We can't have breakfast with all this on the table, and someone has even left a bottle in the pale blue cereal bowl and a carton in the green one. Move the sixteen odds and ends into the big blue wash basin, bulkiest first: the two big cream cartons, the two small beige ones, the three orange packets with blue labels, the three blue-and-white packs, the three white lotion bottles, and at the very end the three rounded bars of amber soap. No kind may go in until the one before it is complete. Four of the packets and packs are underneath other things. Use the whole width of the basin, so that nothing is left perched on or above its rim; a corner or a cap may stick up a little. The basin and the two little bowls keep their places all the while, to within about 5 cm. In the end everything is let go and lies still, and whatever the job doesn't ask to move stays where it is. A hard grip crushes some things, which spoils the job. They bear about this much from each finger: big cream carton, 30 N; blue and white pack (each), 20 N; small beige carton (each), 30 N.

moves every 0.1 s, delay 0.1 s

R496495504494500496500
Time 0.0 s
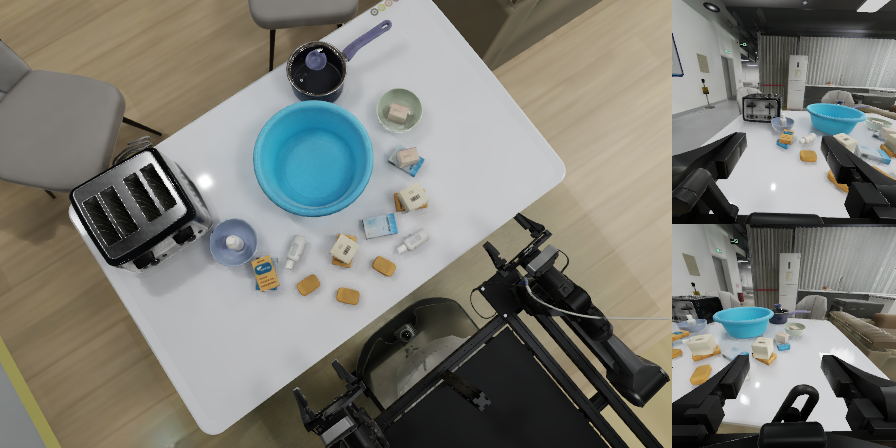C580 R598772293433512573574496568087 L486764208443499582582500557088

R493489508487501493500
R488483514482501490500
R485479518481502490500
R481482523481502490500
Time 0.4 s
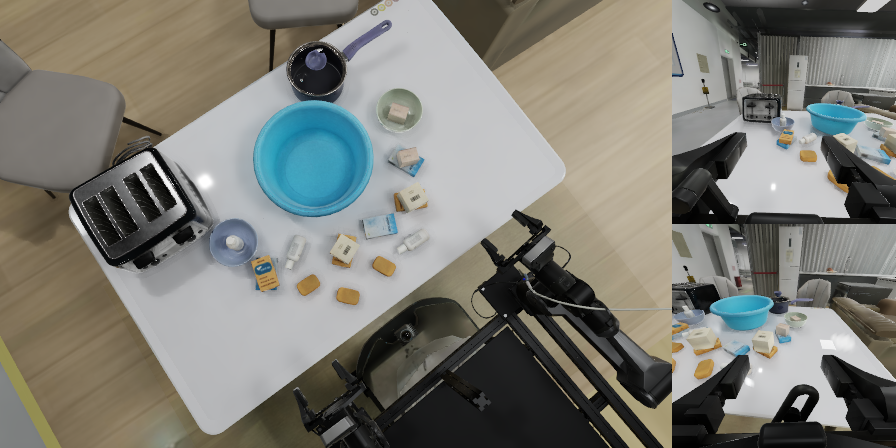C580 R596770295435529571573498568087 L486764208443499582582500557088

R479487526480502490500
R476493530480503489500
R474497532481503488500
R468498524484501489500
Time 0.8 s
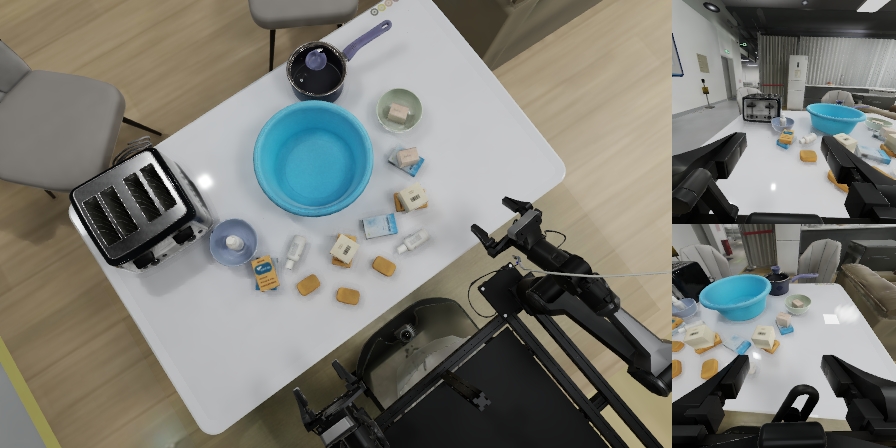C580 R588767303442553562575505566087 L486764208443499582582500557088

R462496515486499491500
R471495507491498494500
R472498499494497495500
R470500492497495496500
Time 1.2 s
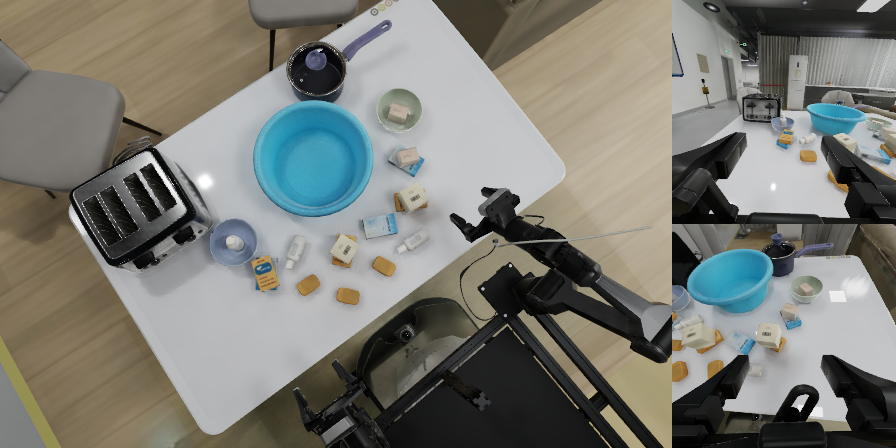C580 R577768308448568551575508566087 L486764208443499582582500557088

R464502488497494496500
R476499493499497497500
R476498493500497498500
R473499491500496497500
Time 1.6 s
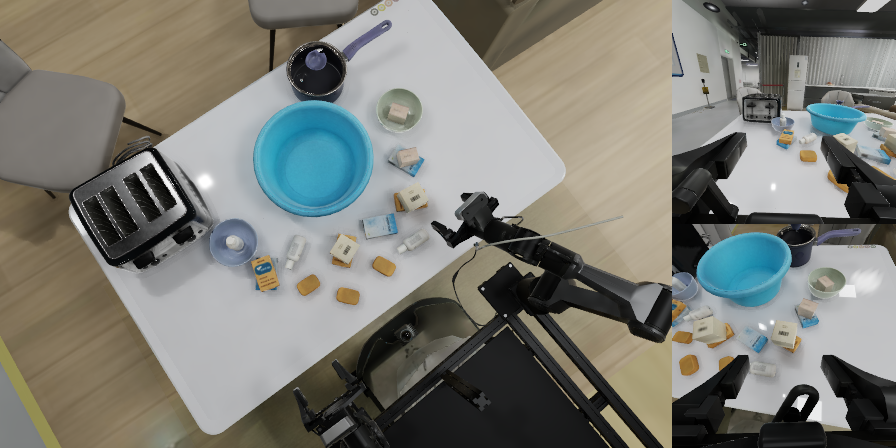C580 R566771304448573544571508570087 L486764208443499582582500557088

R466500487500495497500
R477496492501497498500
R478496492501497498500
R475496491501497498500
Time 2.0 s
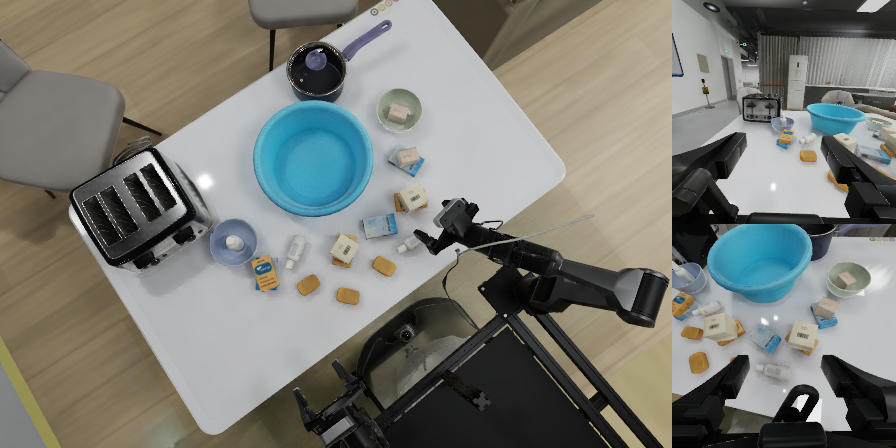C580 R556774300448576539567509573087 L486764208443499582582500557088

R468497488501495497500
R479494493502497498500
R479493493503497498500
R475494491503497498500
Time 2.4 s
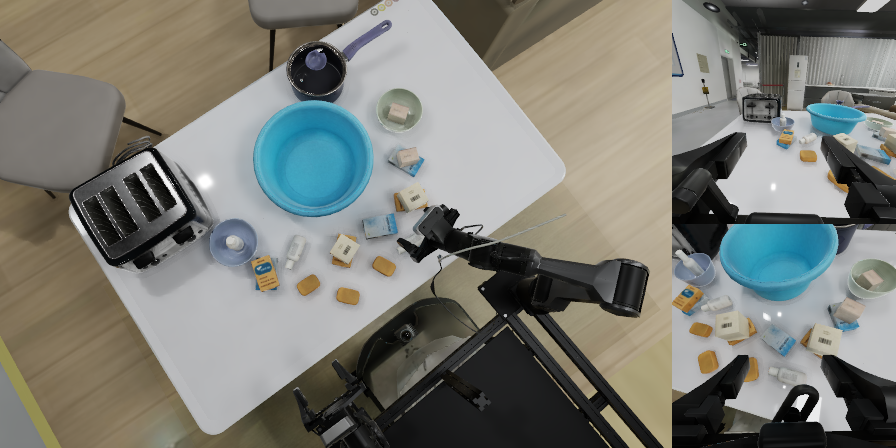C580 R545777295448578535564508577087 L486764208443499582582500557088

R468494489502496498500
R479491493503498499500
R480491494503498498500
R476491492503497498500
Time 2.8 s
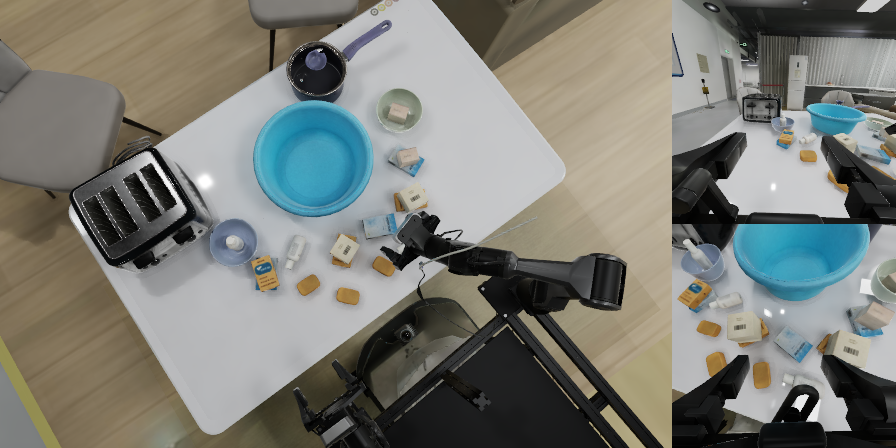C580 R535780291449580531560508580087 L486764208443499582582500557088

R469491489503496498500
R480488494503497499500
R480487494503498499500
R478487492503498499500
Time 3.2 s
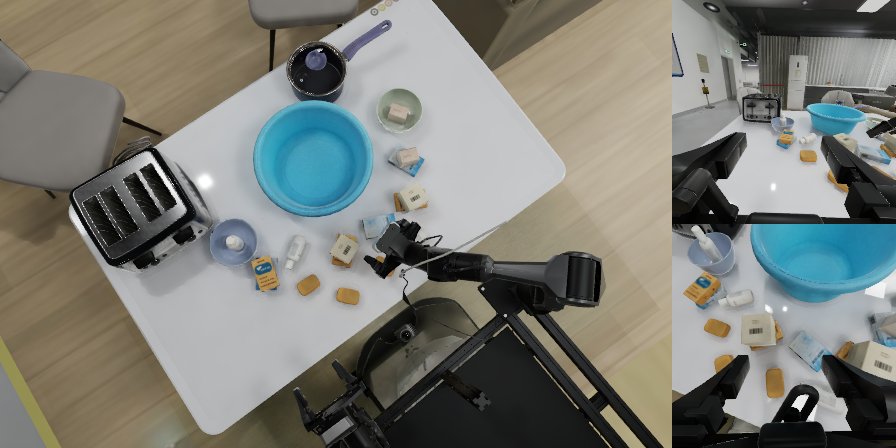C580 R525784286450582528556506582087 L486764208443499582582500557088

R475486491503498499500
R481484492503498500500
R487485496502499500500
R491485499502499500500
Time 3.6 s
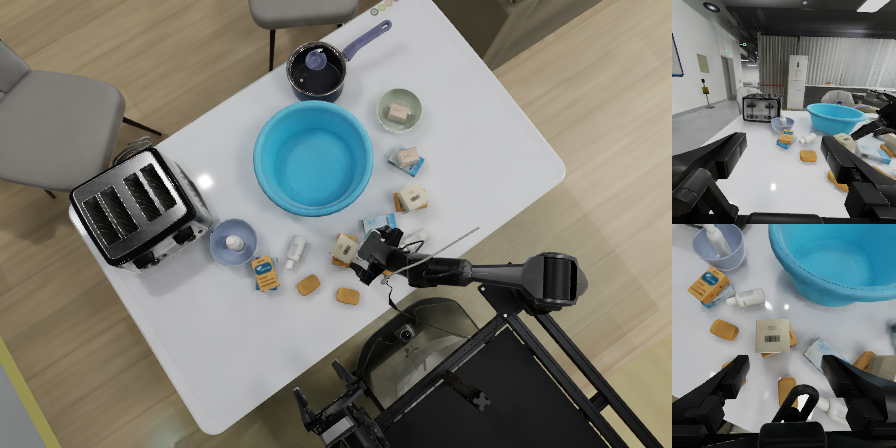C580 R516787282451583526553504585087 L486764208443499582582500557088

R493484500502499500500
R495482500503499500500
R497480500503499500500
R498478501503500500500
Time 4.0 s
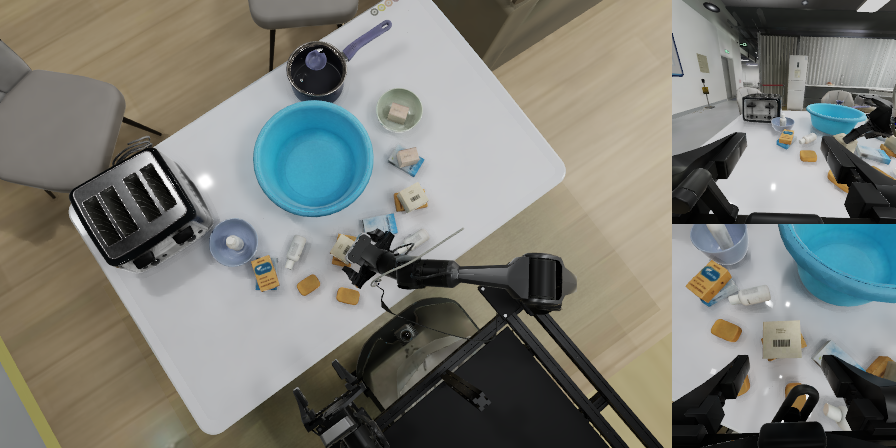C580 R511791280453585525552504585087 L486764208443499582582500557088

R499477502503500501500
R500477502503500501500
R500476502503499501500
R501474503504500501500
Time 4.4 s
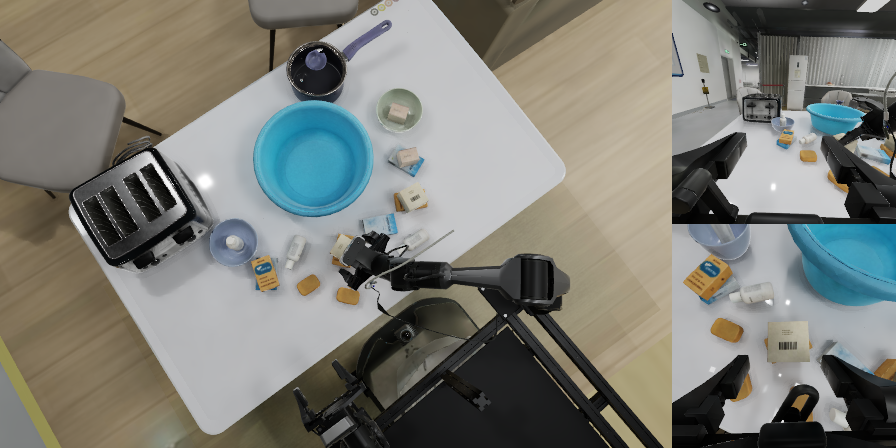C580 R509794279454586524552504586087 L486764208443499582582500557088

R503472504504500502500
R505471505503500502500
R505470506503501502500
R505470506504501503500
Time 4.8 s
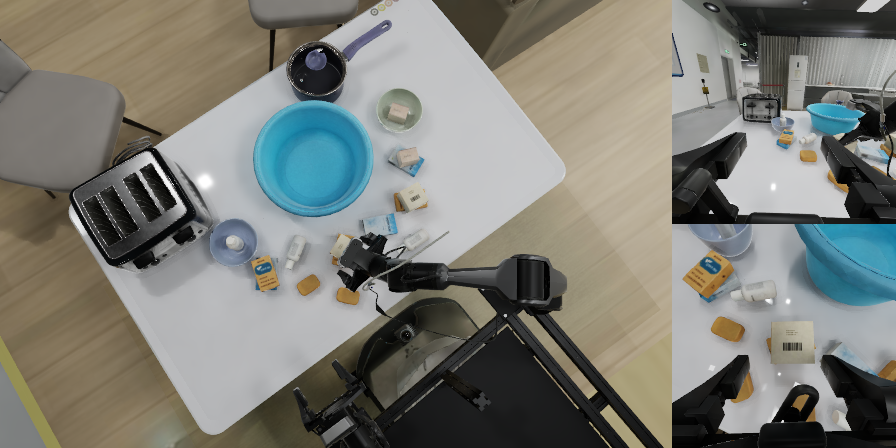C580 R508795278455586524551503586087 L486764208443499582582500557088

R505470507504501503500
R505472506503501503500
R503477504502500503500
R501486503
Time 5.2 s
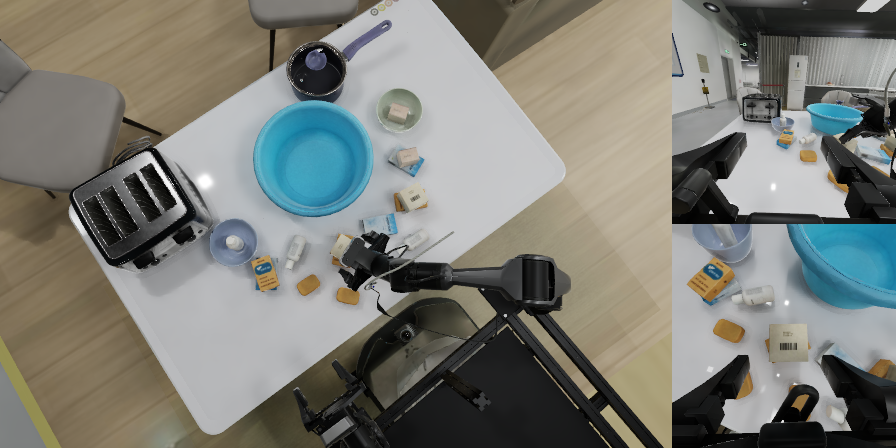C580 R509790279454585525551502586087 L486764208443499582582500557088

R500494502
hold
hold
hold
R498511504
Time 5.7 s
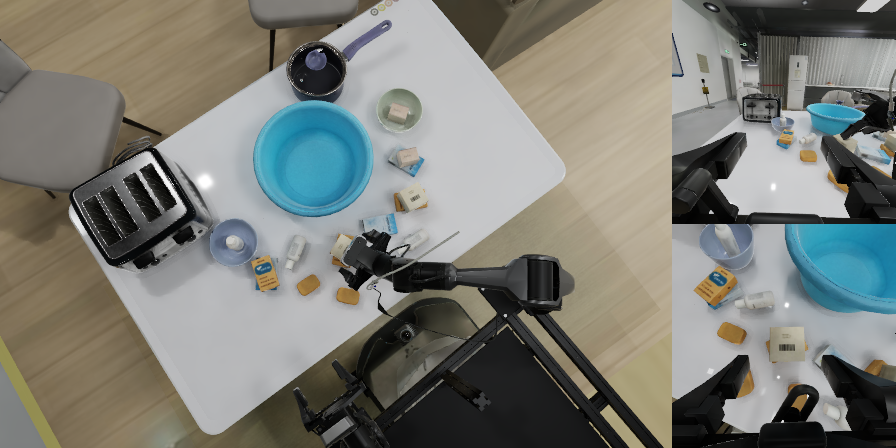C580 R509787280453585526551502586087 L486764208443499582582500557088

R495523507501501500500
R493531508
R492540508
R495535506499501499495
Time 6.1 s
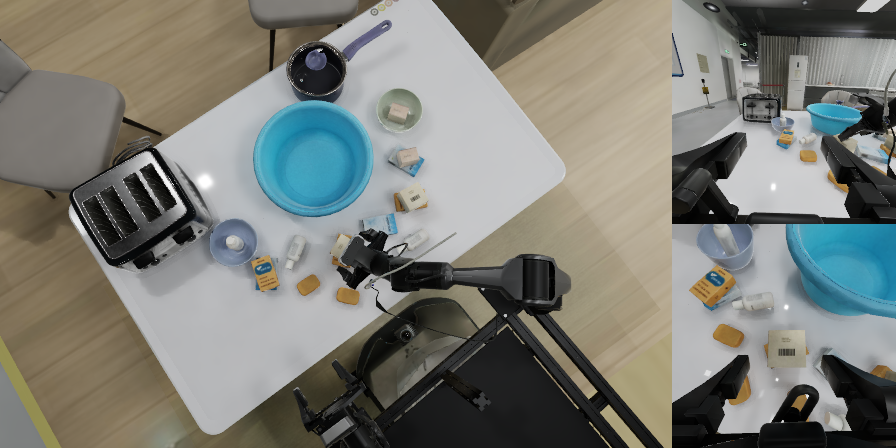C580 R508791281452584527551501586087 L486764208443499582582500557088

R496527504498501499495
R498517503498501499490
R500512502499501500490
R500509502499501500490
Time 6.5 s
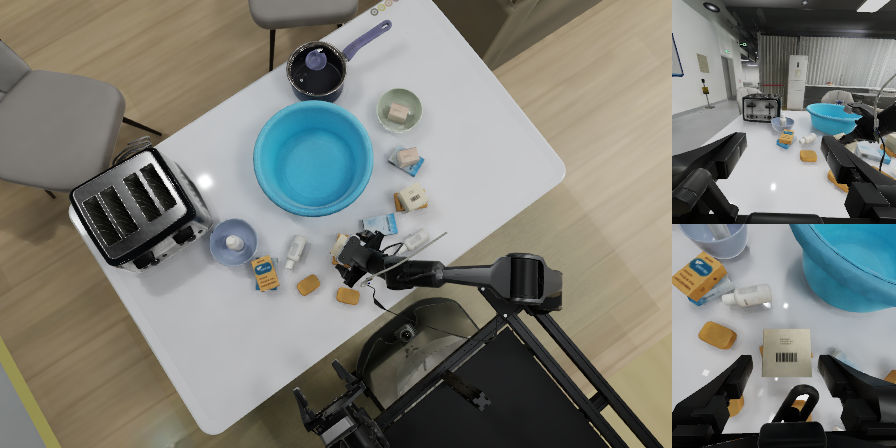C580 R507798282453584527550500586077 L486764208443499582582500557088

R500508501499501500490
R501508501498501500490
R501508501498501499490
R501507501499501499490
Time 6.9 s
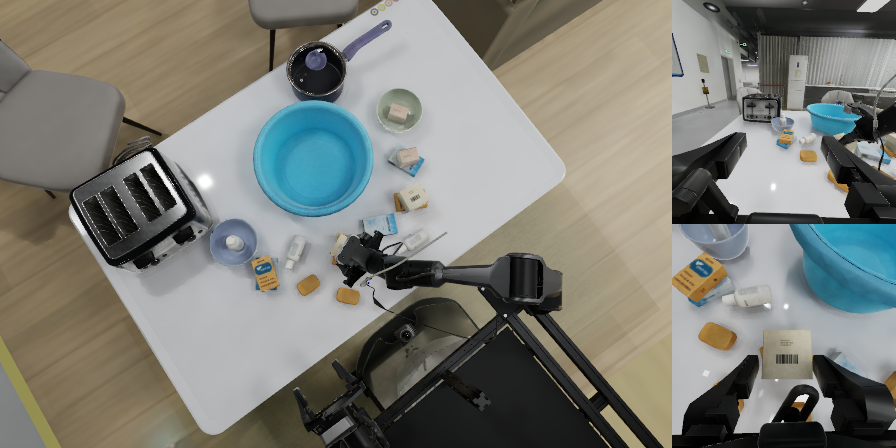C580 R506798282453584527550501586063 L486764208443499582582500557088

R501505500499501499490
R501504499499501500490
R501503500499501500490
R501503500499501500495
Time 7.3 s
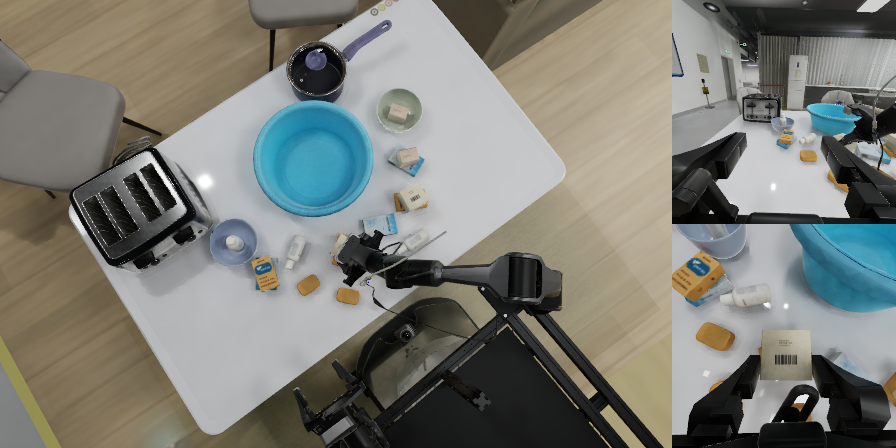C580 R506799283453584527551501586058 L486764208443499582582500557088

R501503499500500499495
R500489501500500501495
R498476503500500502505
R496463507
